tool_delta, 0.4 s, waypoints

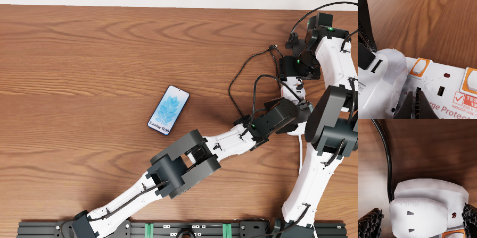R 377 863 443, -1 100 9, 100 1 1, 67. L 370 860 341, 70 46 54, 40 37 -84, 0. Camera 898, 2 94 33, 100 -2 0

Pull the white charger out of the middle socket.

R492499501500498501499 L474512509498495500500
